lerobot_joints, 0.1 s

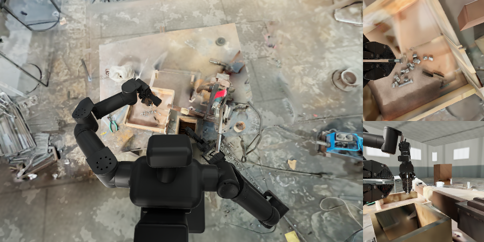R joints 50 -51 10 -138 -109 1 10, 278 -79 210, 70 70 -14, -10 -10 -99, 10. L joints -72 45 -88 -93 -15 15 -77, 476 198 112, -1 0 -100, -83 56 0, 7. Camera 1 -44 1254, 30 1 -95, 6 -100 1
{"right_j1.pos": 49.6, "right_j2.pos": -50.6, "right_j3.pos": 10.0, "right_j4.pos": -138.4, "right_j5.pos": -108.7, "right_j6.pos": 0.7, "right_j7.pos": 10.3, "right_grip.pos": 9, "left_j1.pos": -72.2, "left_j2.pos": 44.7, "left_j3.pos": -88.4, "left_j4.pos": -93.2, "left_j5.pos": -14.7, "left_j6.pos": 15.3, "left_j7.pos": -76.7, "left_grip.pos": 6}

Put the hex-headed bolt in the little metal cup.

{"right_j1.pos": 49.6, "right_j2.pos": -50.6, "right_j3.pos": 10.0, "right_j4.pos": -138.4, "right_j5.pos": -108.7, "right_j6.pos": 0.7, "right_j7.pos": 10.3, "right_grip.pos": 9, "left_j1.pos": -72.4, "left_j2.pos": 44.9, "left_j3.pos": -88.2, "left_j4.pos": -93.4, "left_j5.pos": -14.5, "left_j6.pos": 15.3, "left_j7.pos": -76.7, "left_grip.pos": 0}
